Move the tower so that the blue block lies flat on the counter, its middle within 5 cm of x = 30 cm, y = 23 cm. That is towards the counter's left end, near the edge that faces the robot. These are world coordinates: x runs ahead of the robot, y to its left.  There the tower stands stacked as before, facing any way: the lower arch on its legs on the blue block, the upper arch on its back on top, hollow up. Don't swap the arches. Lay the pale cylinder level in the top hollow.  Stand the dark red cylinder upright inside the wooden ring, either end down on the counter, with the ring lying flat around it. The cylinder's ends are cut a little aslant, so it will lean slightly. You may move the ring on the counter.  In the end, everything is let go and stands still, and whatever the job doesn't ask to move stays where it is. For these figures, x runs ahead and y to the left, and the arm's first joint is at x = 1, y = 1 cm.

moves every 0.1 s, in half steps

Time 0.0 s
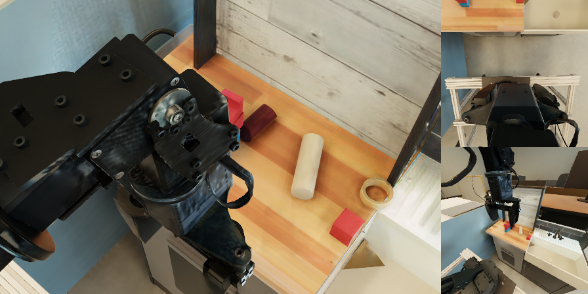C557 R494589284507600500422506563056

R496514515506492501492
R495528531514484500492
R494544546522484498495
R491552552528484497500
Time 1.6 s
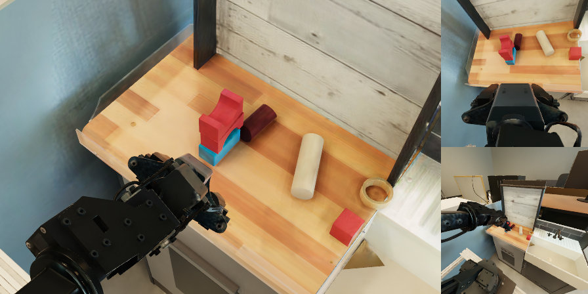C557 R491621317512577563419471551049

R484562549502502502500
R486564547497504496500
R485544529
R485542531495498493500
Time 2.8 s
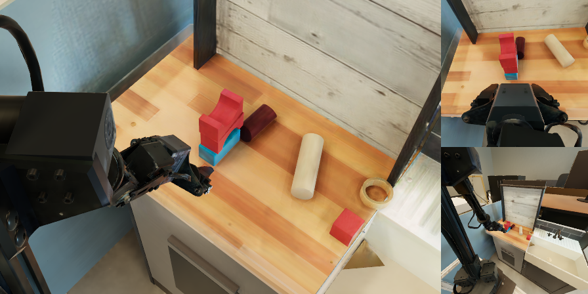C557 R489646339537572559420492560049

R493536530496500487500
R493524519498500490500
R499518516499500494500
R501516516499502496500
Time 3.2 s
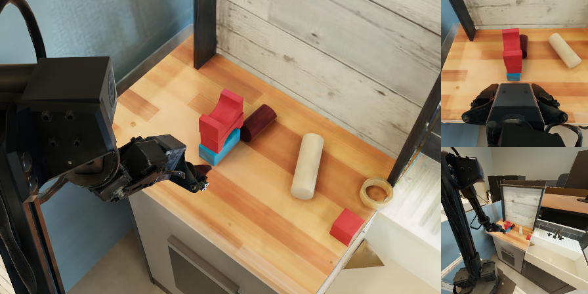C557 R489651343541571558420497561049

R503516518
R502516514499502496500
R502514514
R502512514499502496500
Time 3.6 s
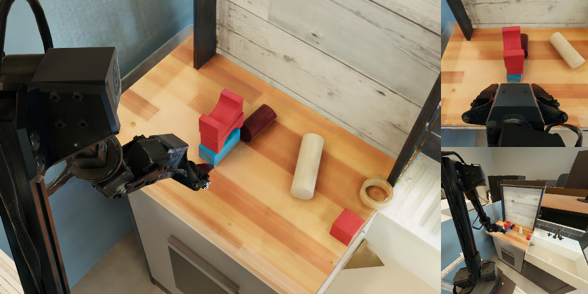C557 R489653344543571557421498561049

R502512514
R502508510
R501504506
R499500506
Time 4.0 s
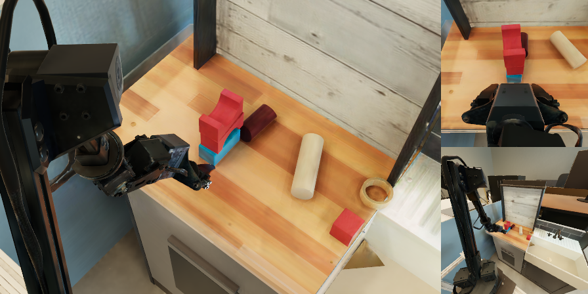C557 R490655345544571555422499562049

R501500506
R501500506
R499500506
R499500504
R501498504
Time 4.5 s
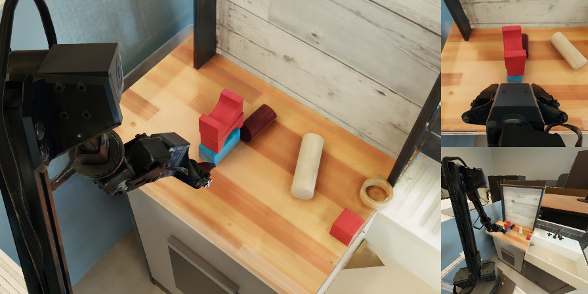C557 R490655346544570556422499563049

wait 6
R502500500502502500500
R506500499
R511514506
R514524510
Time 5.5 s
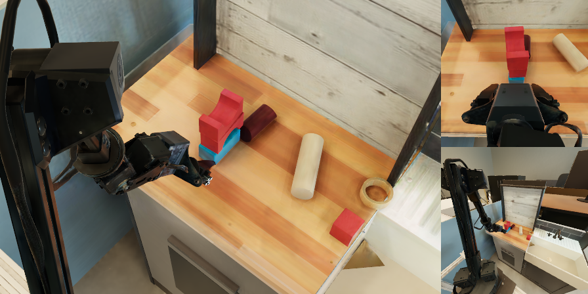C557 R490656347544569557421499561049

R517528507
R511518504
R515512504
R515510506
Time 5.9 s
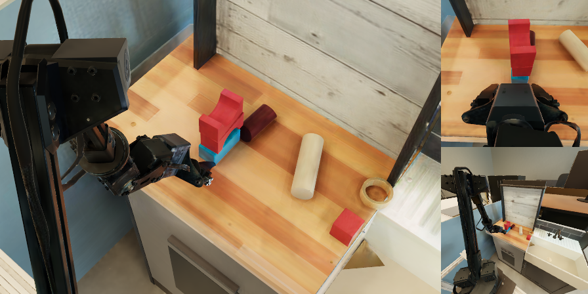C557 R490659349543570557420500560049

R517512505
R517512505
R517512505
R517512505
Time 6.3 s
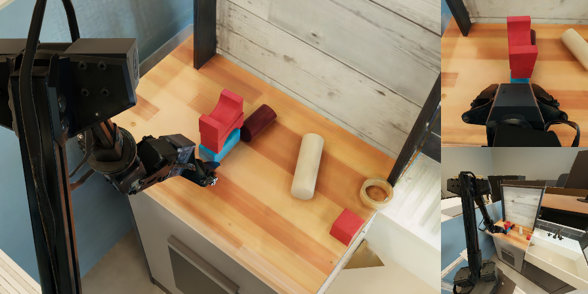C557 R491662351543570557420500560049

R515508504
R512502500
R510500498
R508500497
R508500497
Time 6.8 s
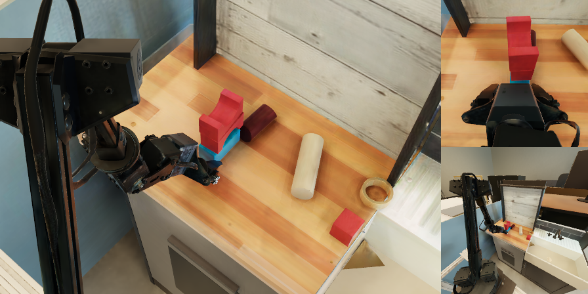C557 R492662351543570557420500560049

R510502496
R508500499
R504500497
R502500500
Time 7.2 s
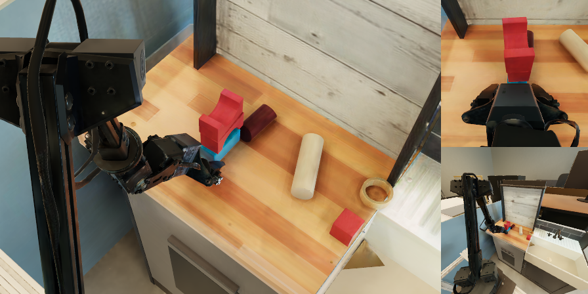C557 R493662351544569557421500561049

hold
R500500498500502500460
R500500500500502500460
R498500500498500500466
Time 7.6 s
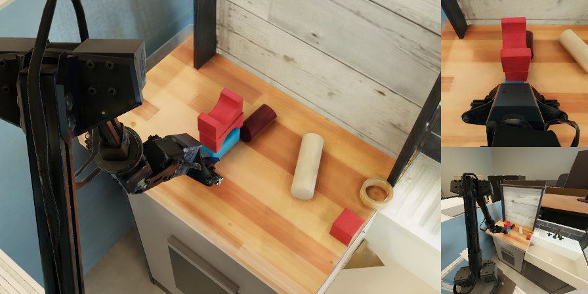C557 R493662351544569557421500561028

R498500500498500500473
R498500500500500500473
R498500502500500500473
hold
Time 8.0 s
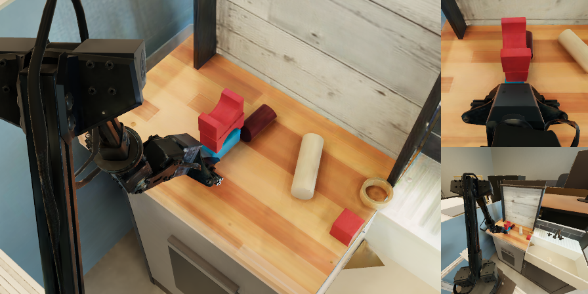C557 R493662351545569557422499562028

hold
hold
hold
R500500500500498500514
R500500498500498500510
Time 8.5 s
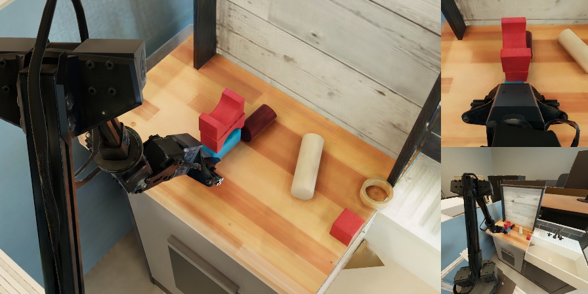C557 R493662351545569557422499562033

R500498500500500500508
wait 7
R500502500
R498504498498498500500
R500504500498502500500
R503504504
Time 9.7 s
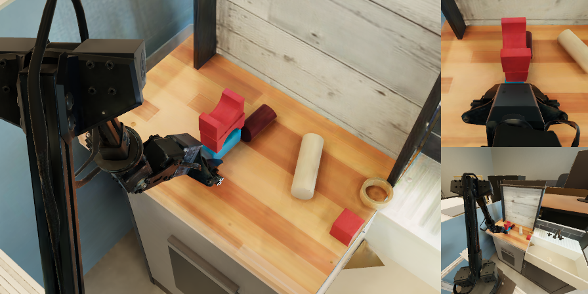C557 R493662351545569557422500562037

R503504504
hold
hold
hold
hold
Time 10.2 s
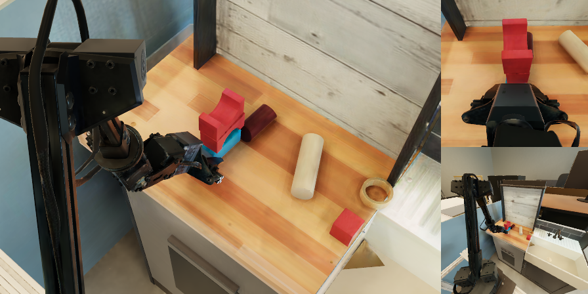C557 R493662352545569557422500562037

R500502498498502502463
R502502498498502502463
R500502498498500500473
R500502498498500502473
R500500500500500502473
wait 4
R494486499500498500490
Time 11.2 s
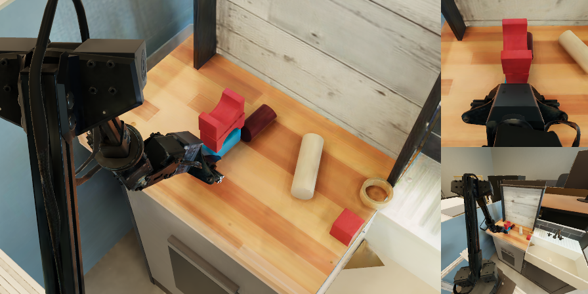C557 R493662352545569556422500563028

R486470500502496498490
R469464520504488499490
R452468531504480499490
R444472538508474497490
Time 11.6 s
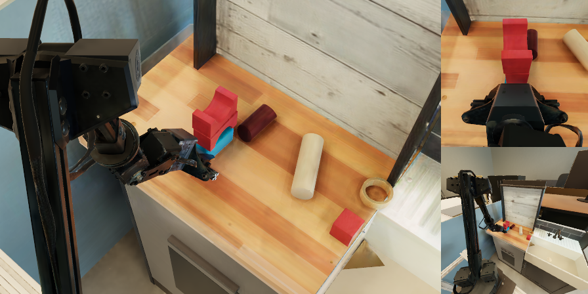C557 R490661352541573555419501558028

R437476537508470497490
R447480534508474497490
R458490528506480497490
R467500522506486499490
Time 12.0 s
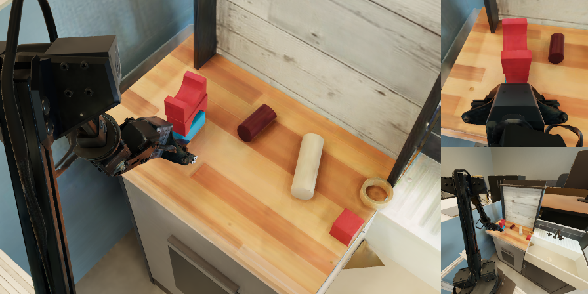C557 R482660357532572561411500546028

R472504517504490499490
R476504514504492499490
R480504512504492499490
R483500509504494497490
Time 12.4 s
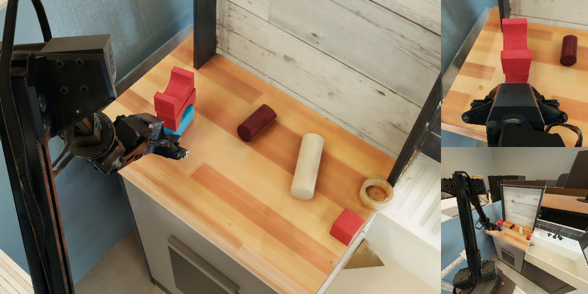C557 R479661358529572563409500542028

R490502510506496497490
R492504512508498497490
R493506509508498497490
R493506507506498497490
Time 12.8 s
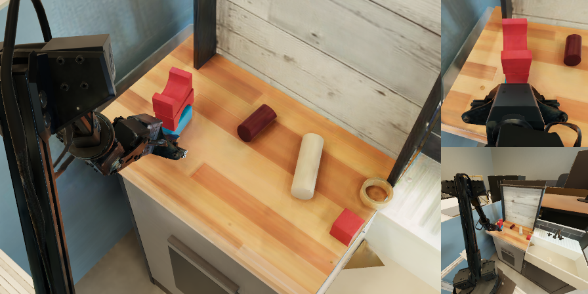C557 R478662359529571564409499542028

R493502505
R492500503
R492500503
R492500503
R492500503
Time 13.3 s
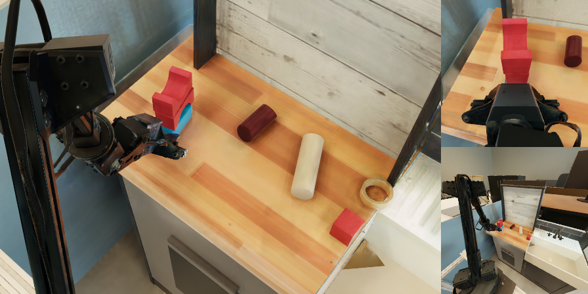C557 R478662360529570565409499542028

R494500503
R496500501
R496498501
hold
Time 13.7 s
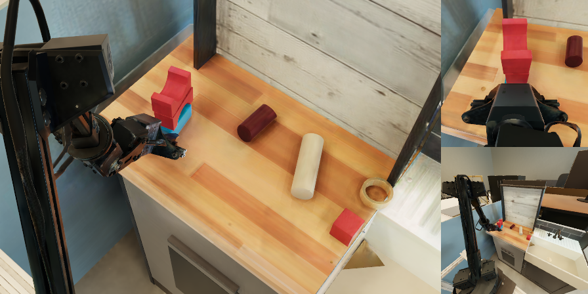C557 R478662360530569566409499542028

hold
hold
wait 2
R500500502500500500521
R502500502500500500521
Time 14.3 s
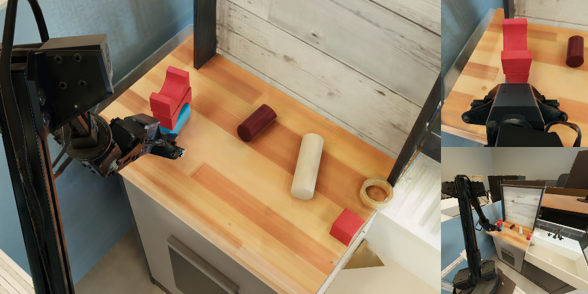C557 R478662360529569566409500541038

R500500500500500500517
hold
hold
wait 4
R498478486502500500500
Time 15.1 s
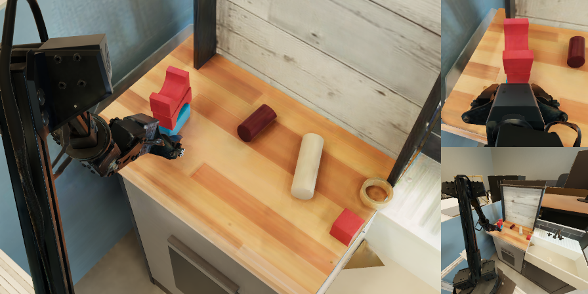C557 R477662360529569566409500541047

R493456473504498499500
R510442452493496509500
R528432438485496521500
R558444460485504521500
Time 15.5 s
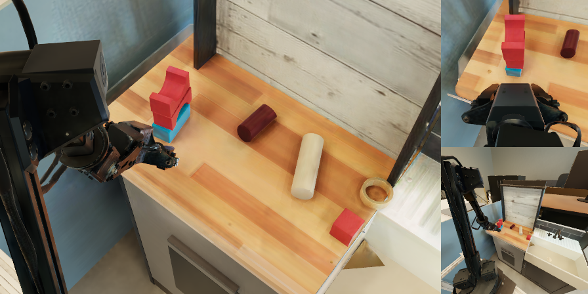C557 R477655350519577560406496535047

R586460483487512518500
R574478493490512512500
R574494506485506509500
R573506514475496510500
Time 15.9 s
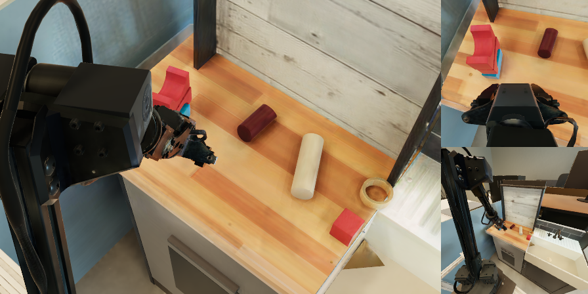C557 R488652349512586549407492536047

R563506510483500507500
R563508513485500509500
R566514519475490510500
R553508515483496507500
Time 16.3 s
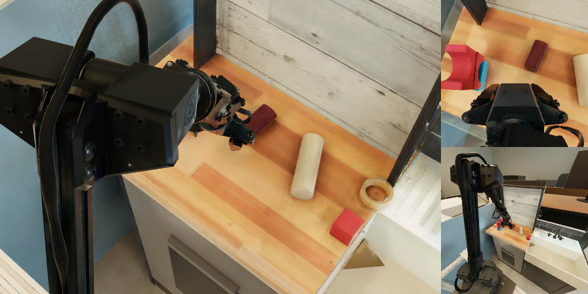C557 R498653354504592539406491532047

R561506510482498503500
R567504511474490504500
R555502511484494503500
R559500502482496501500
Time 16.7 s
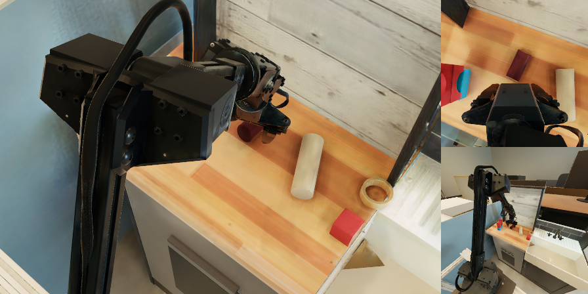C557 R508653356500597525404493528047

R570496496474492500500
R561494502482496499500
R558496494486500498500
R555494487484500499500
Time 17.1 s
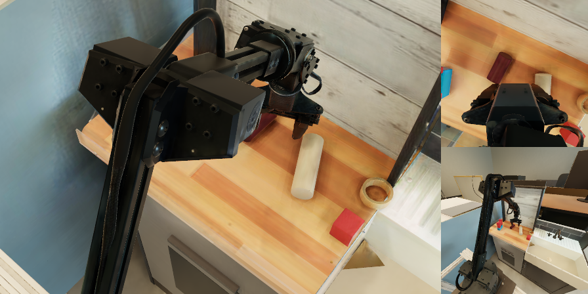C557 R518652357500599512403497524047

R551492491486500498500
R547492490487502498500
R537494490492500499500
R525498492
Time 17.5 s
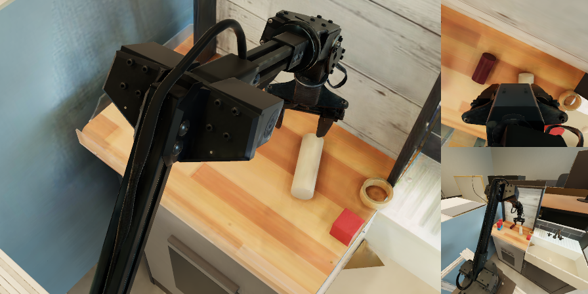C557 R524650356500600505403499524047

R519504493496502501500
R517510491494502501500
R517514491494500501500
R517512491494500501500
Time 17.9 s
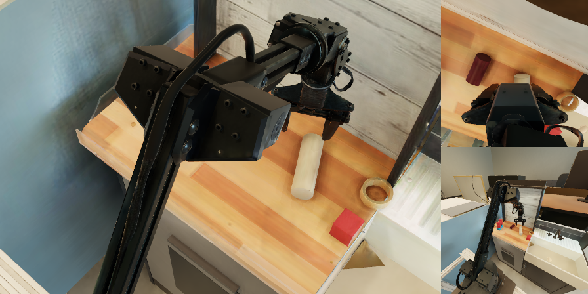C557 R526652356500600503403499524047

R517512491494502501500
R517512493
R513506494
R511504492
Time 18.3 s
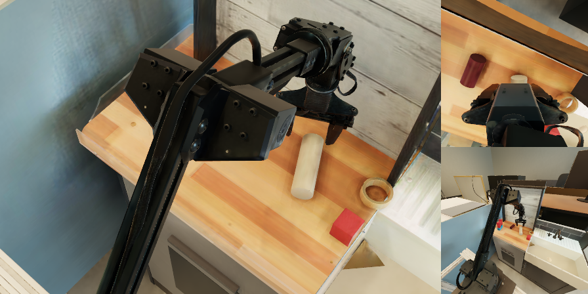C557 R528654355500600501403499525047

R509498492
R509498494
R509498494
R507498493
R505500495
R504498497
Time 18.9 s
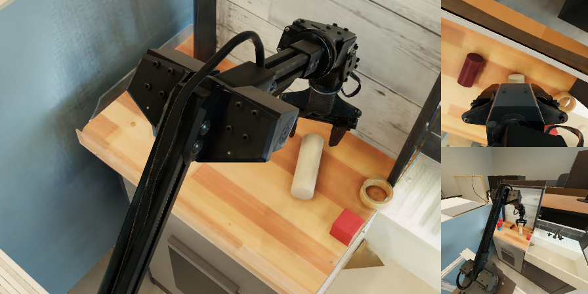C557 R529654355500600501403500525047

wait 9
R500500502
R503500504502500498500
R502516502
R502528502
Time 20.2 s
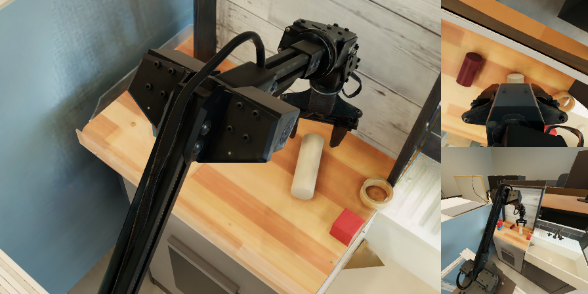C557 R529655355500600500403500525047

R500532500
R500522500
R502516502
R502518502
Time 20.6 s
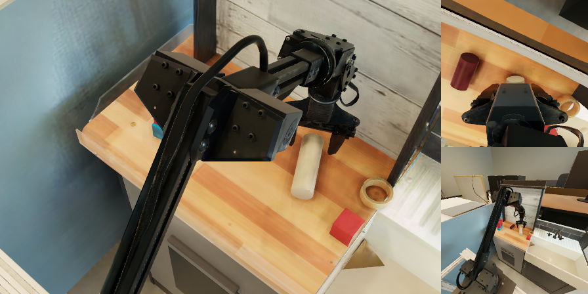C557 R529659354500600499403500525047

R502520502
R502520500
R500518502
R502518502
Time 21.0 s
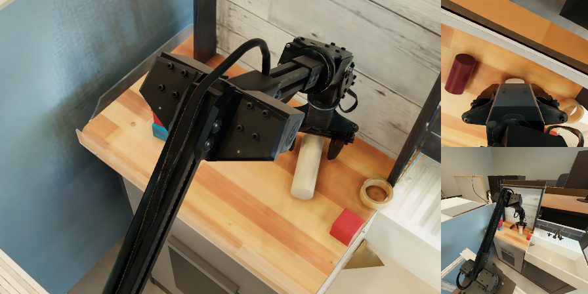C557 R529662354500600499403500525047

R502512502
R500508502
R501504504
R501502504
R501502504
R503502504
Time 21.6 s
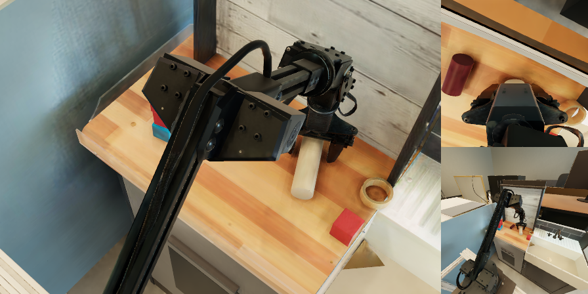C557 R529663354500600499403500525047

hold
hold
R498500500500500500460
R500498502500500500460
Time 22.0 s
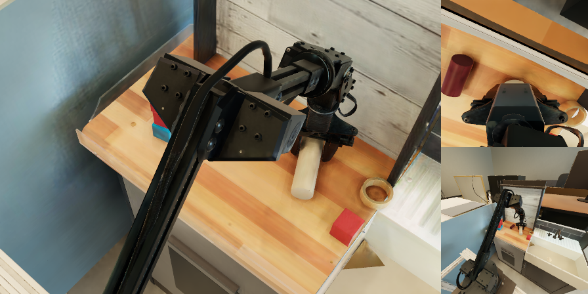C557 R529663354500600499403500525031

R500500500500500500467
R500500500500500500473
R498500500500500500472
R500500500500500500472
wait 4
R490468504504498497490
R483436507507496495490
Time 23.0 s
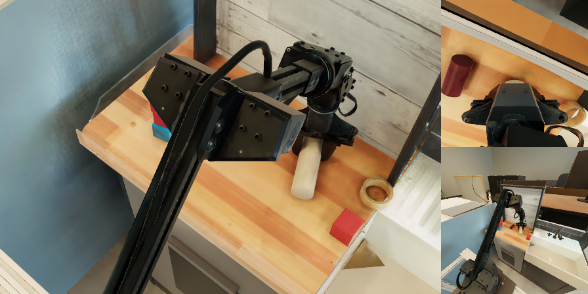C557 R529662354500600500403500525029

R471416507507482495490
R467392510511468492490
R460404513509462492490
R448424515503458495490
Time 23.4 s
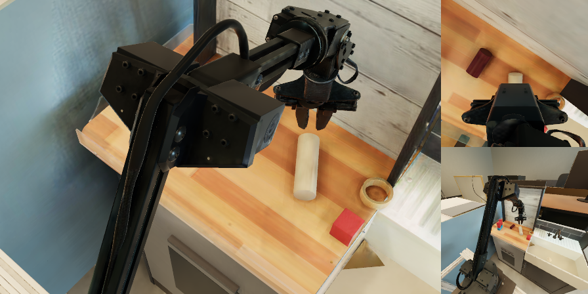C557 R526645355505600508400504507007

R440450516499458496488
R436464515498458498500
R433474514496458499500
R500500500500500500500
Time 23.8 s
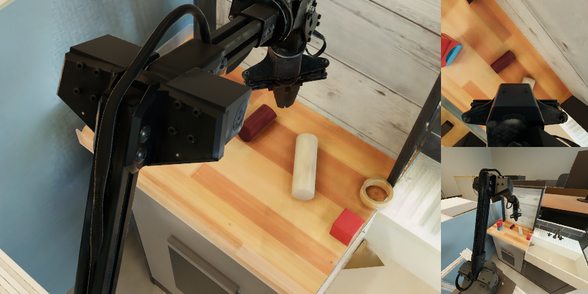C557 R517640358504600508402506482000

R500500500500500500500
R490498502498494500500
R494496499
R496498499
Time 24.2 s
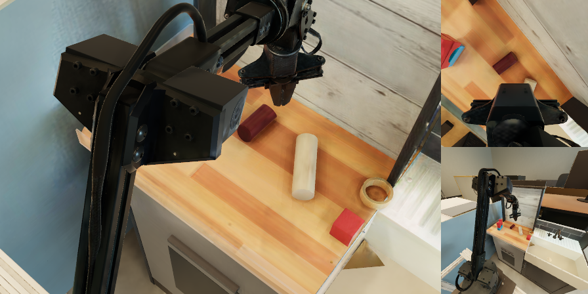C557 R516640359504600509402506482000

R496498499
R496498499
R495498497
R496500499
R494492503501492496540
R490486504503486491540
R489494504502478486537
R489500504499470482517
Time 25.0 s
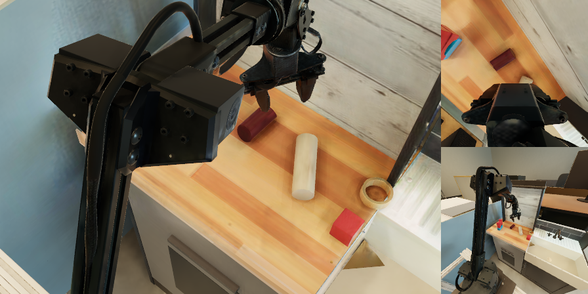C557 R517639358510599508405512472045

R483504505499466480505
R483506505497466482500
R485502507497466482500
R487504506497466482500
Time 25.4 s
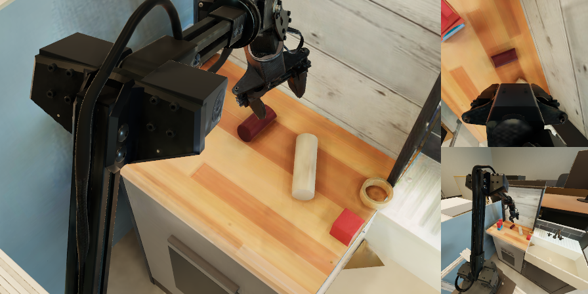C557 R516641358521597508416522450047

R485504507497466482500
R485504507497464482500
R487504504497464484500
R487502504497466484500
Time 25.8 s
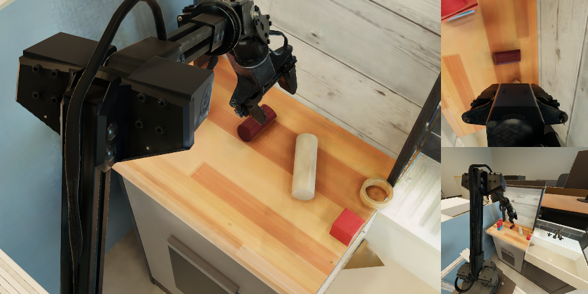C557 R515642358530595510432529433047

R489502504495466485500
R487502506495464485500
R487504504495464485500
R485504505495466485500
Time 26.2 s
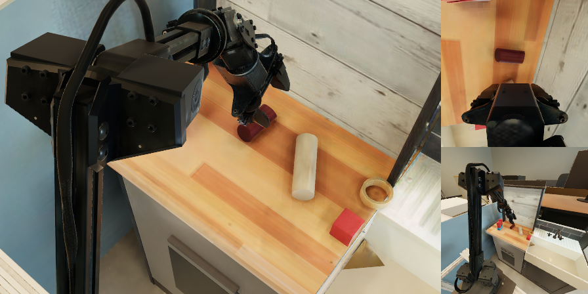C557 R514643359538591515456532416047

R485502507495466485500
R487502506496464487500
R487502504496464487500
R489504504494464487500
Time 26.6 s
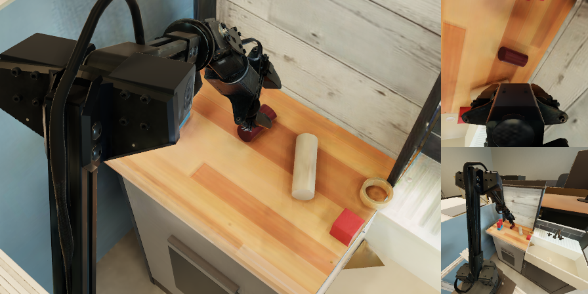C557 R513644359543588520481531407047

R487504504494464487500
R487504504494464487500
R486506502494464487500
R487502504494464489500
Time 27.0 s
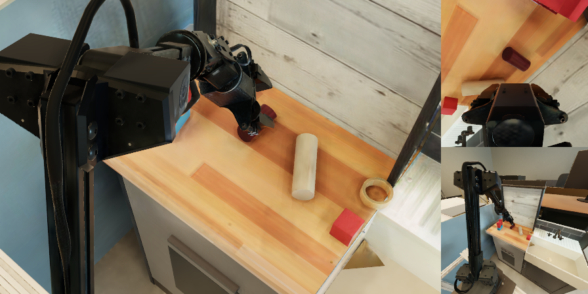C557 R512646359546585526508525404047

R486504502494464489500
R487502504494464489500
R486504502492466489500
R487506504494466489500
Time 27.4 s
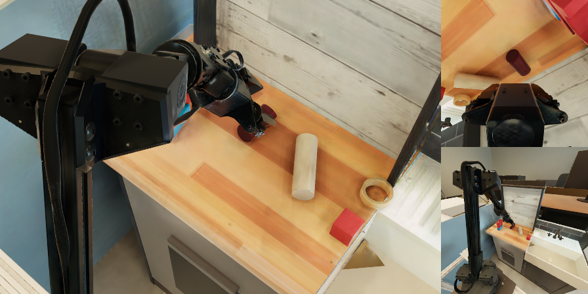C557 R511647360546583532533518407047

R490514500492464489500
R495520495488466490500
R495520495488468492500
R496518499490466492500
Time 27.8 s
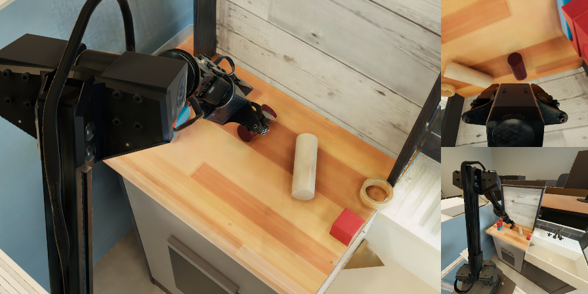C557 R510648361544581539557509418047

R496516499490466492500
R496516499490466492500
R498518500493478495500
R498522500494492501500
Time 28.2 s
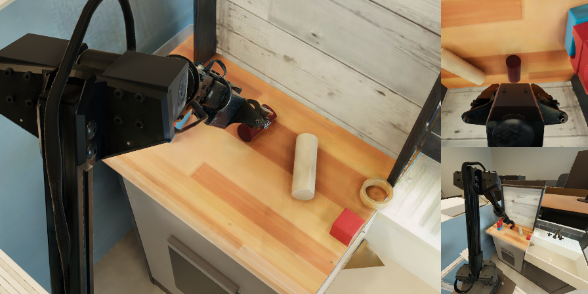C557 R508650362540580544573501432047

R500522500496496501500
R503520504498496500500
R503518504
R502512502
